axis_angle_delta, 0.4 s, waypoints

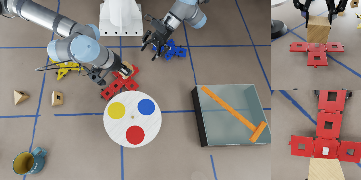R 419 16 120, -28 42 -87, -73 -68 -9, 53. L 322 132 86, 45 -54 -71, -77 -64 0, 75. Camera 846 8 819, -41 7 -91, 5 100 5

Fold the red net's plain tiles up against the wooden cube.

right position: -0.2 -0.1 -1.7; rotation: -0.87 0.10 -0.47 8.1; gripper: 1.3
left position: 0.0 -0.1 0.1; rotation: -0.70 0.15 -0.70 0.3; gripper: 7.5
